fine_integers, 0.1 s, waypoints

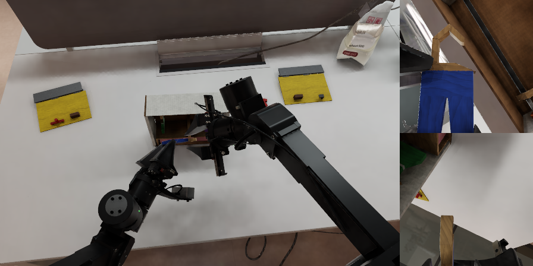R 469 7 175, 25 67 -70, -91 -8 -40, 27. L 457 59 179, 88 -48 3, 32 54 -78, 33. Camera 155 7 756, 50 -3 -87, -8 -100 0
46888,733,17471,-18624,14629,3068,2663,45731,5907,17916,-3223,16118,-10876,3299

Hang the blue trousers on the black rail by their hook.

47400,1363,17102,-18596,14562,2836,2714,45667,5973,17885,-3300,16168,-10796,0
